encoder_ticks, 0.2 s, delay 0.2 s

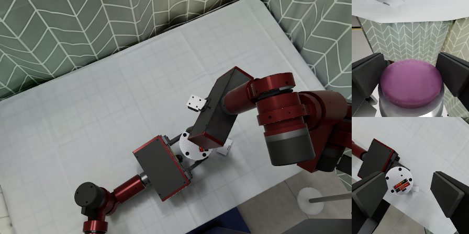R joints 156 -116 38 82 37 -116 -139, 374 -62 223, 26 19 -95, 59 -81 0, 62. L joints -92 -110 111 -70 -86 61 -72, 345 -41 94, 8 -99 11, 100 9 4, 70. Camera 210 87 858, 29 -15 -95, -46 -89 0
3820,731,2477,2981,2466,724,467,62,1000,800,3313,1257,1071,2740,1231,70

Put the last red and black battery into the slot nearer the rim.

3820,731,2477,2981,2466,724,467,62,882,833,3282,1358,1074,2910,1174,30
